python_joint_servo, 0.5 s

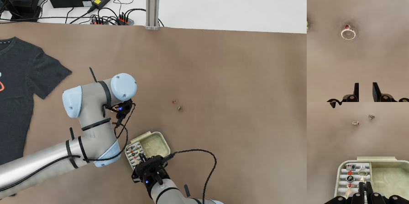R joints 6 -61 94 -48 55 48, 327 -8 65, 62 35 -71, 49 -87 0, 7. L joints -34 -140 -77 -72 -88 47, 533 199 61, 16 48 -86, -95 33 1, 24. Camera 211 -28 844, 40 -1 -92, 3 -100 3
right.servo_j([0.102, -1.068, 1.634, -0.839, 0.961, 0.839])
right.gripper.move(0.007)
left.servo_j([-0.591, -2.443, -1.344, -1.252, -1.543, 0.813])
left.gripper.move(0.024)

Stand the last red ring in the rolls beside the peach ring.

right.servo_j([0.100, -1.064, 1.614, -0.822, 0.959, 0.840])
right.gripper.move(0.000)
left.gripper.move(0.023)
